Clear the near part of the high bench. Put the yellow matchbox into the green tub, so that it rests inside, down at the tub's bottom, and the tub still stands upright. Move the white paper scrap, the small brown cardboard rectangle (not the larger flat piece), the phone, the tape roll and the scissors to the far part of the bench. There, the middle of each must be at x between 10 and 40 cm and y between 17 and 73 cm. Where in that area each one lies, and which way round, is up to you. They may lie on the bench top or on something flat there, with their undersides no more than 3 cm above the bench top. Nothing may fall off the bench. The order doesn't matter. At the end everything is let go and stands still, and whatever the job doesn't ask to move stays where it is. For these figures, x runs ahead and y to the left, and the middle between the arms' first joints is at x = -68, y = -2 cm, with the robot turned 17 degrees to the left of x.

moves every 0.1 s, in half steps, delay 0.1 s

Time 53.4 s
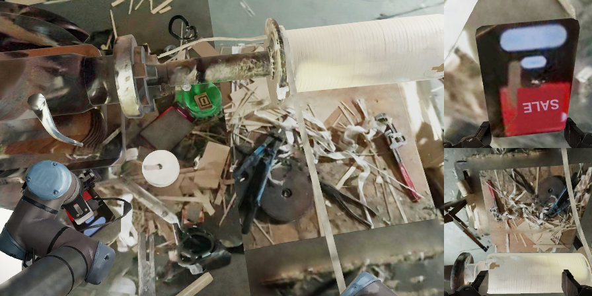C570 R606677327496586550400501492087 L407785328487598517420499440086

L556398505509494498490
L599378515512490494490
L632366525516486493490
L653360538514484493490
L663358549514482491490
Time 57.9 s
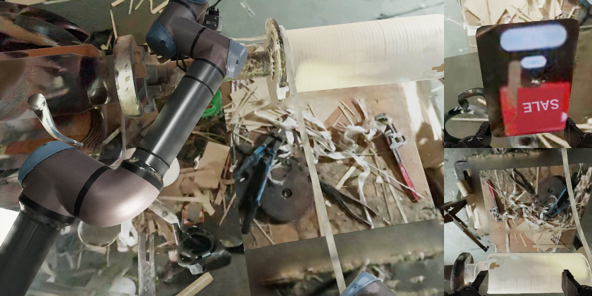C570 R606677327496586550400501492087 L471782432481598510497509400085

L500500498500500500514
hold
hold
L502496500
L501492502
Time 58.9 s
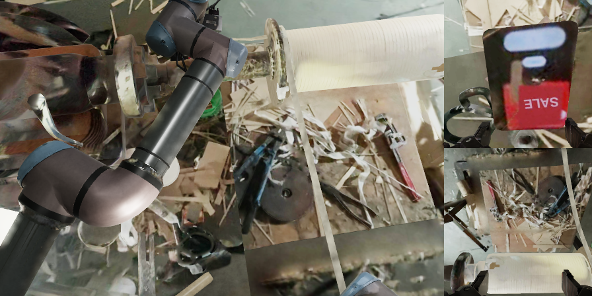C570 R606677327496586550400501492087 L471781432481598510497510401088

L499506498
L499508498
L499506498
hold
hold
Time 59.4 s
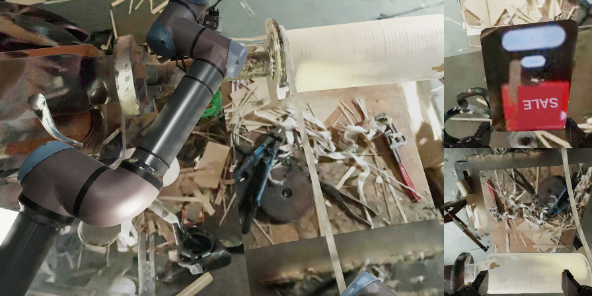C570 R606677327496586550400501492087 L471782432481598509497509400088

L501496502
L501494502
L501494502
hold
hold
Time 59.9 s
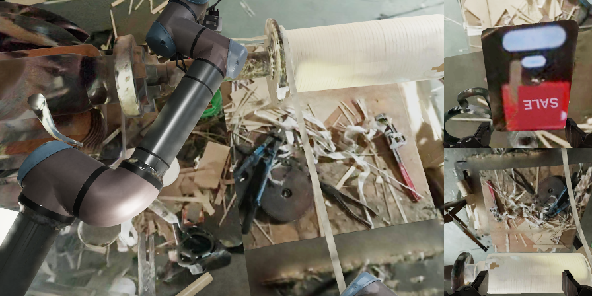C570 R606677327496586550400501492087 L471782432481598510497510401088

hold
L499506498
L499506498
L499506498
hold
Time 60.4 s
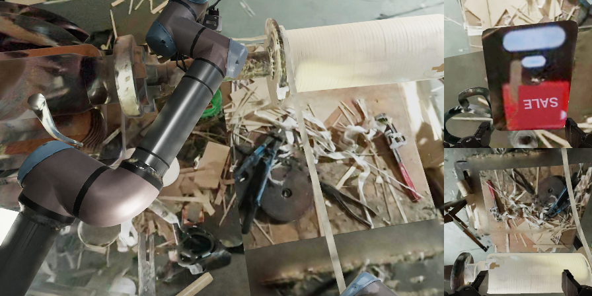C570 R606677327496586550400501492087 L471782432481598510497509400088

hold
L501496502
L501494502
L501494502
hold
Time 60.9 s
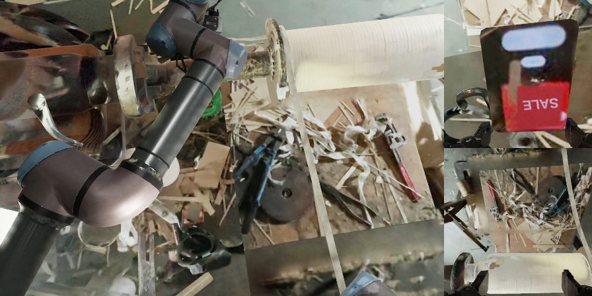C570 R606677327496586550400501492087 L471782432481598510497510401088

hold
L500504500
L499506498
L499506498
L499504498
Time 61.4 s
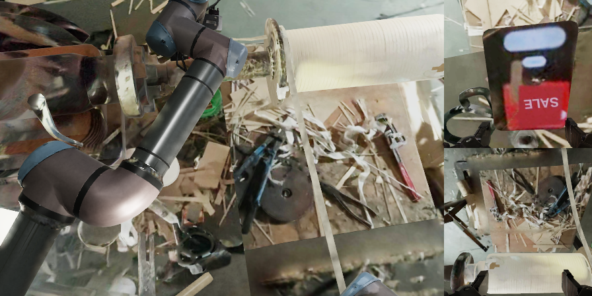C570 R606677327496586550400501492087 L471782432481598510497509400088

hold
hold
L501492502
L501494502
L501496502
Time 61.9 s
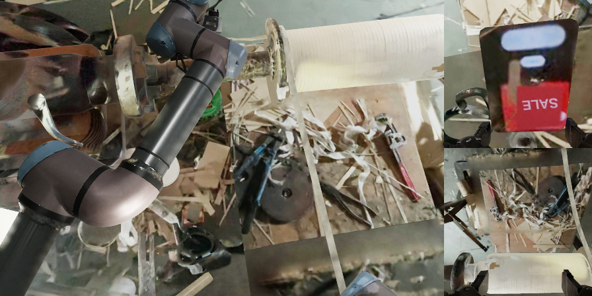C570 R606677327496586550400501492087 L471782432481598510497509400088

L496478501500504500500
L492464498500508500500
L499442498496534499500
L508420500494558499500
L517394496494584499500
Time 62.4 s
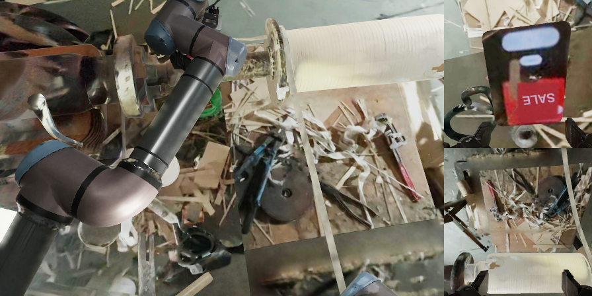C570 R606677327496586550400501492087 L471777432482598511489509401088

L525372491492604498500
L531342474493614503500
L538320460493620504500
L542308434492616506500
L545302414492612508500
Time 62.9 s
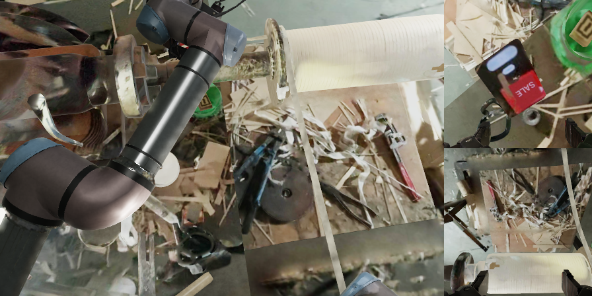C570 R606677327496586550400501492087 L476754429489598515438505422088

L544312389491596510500
L545324369491584510500
L542350339492564506500
L541374315493548504500
L531418289494526499500
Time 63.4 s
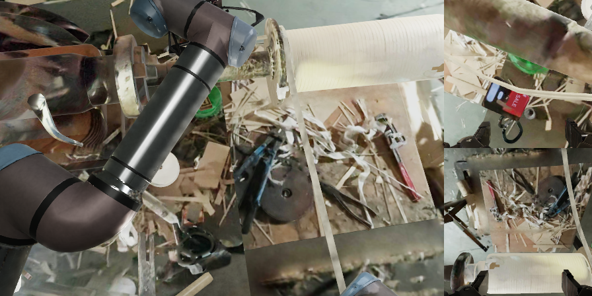C570 R606677327496586550400501492087 L483727410492598515410499456088

L520456273497508497500
L499512270497490493500
L480556271496476491500
L456602293496462491500
L439632311494452490500
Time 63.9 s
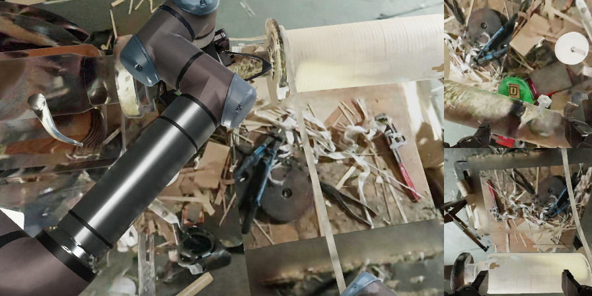C570 R606677327496586550400501492087 L484725377494599514411501455088

L425656337492442490500
L415670355490434489500
L410674376488432489500
L409674390488430491500
L414656410487436493500
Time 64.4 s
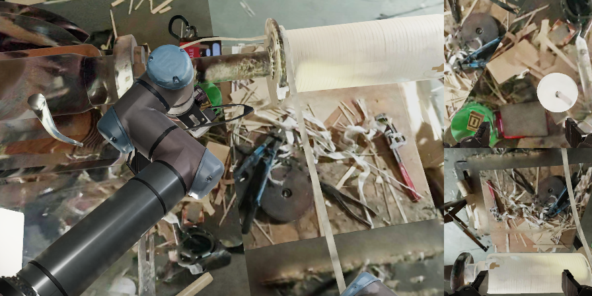C570 R606677327496586550400501492087 L473749355496600508429503429088

L423640424487442493500
L444600448491460496500
L463566467495474497500
L478538480496486499500
L488522491498492500500
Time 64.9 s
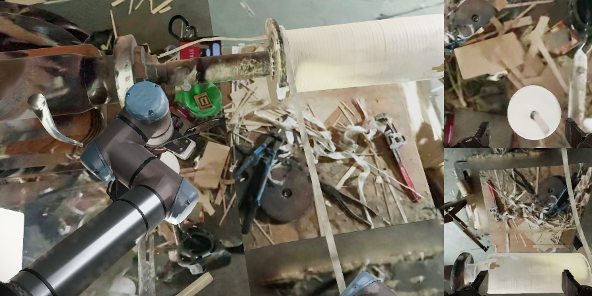C570 R606677327496586550400501492087 L464765346498600502448501415088

L493512494
L497508497
L499506498
hold
hold
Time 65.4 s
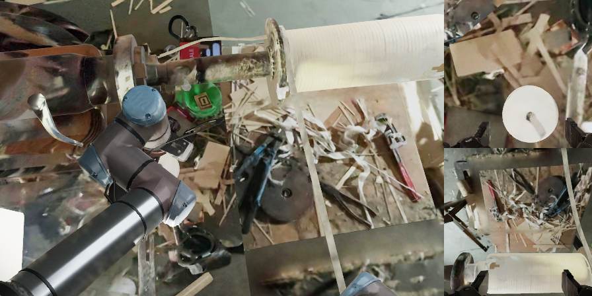C570 R606677327496586550400501492087 L463767345498600502450501414088

hold
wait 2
L519514474499522498500
L536532445497542497500
L538564443497544497500
L532590450497538497500
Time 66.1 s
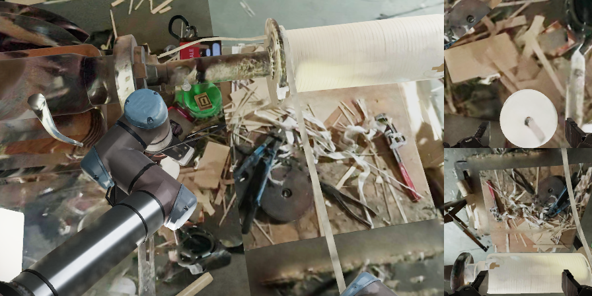C570 R606677327496586550400501492087 L465769342499600501441500419088

L522594468499522498500
L510592484498512500500
L504568493
L501548496
L500532498
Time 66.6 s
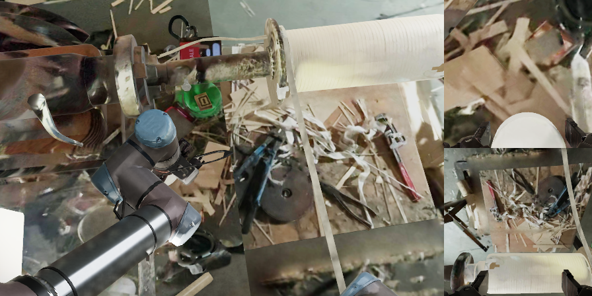C570 R606677327496586550400501492087 L468782338500600500434500425088

L500522498
L502518499
L502514499
L498510501
L495506505
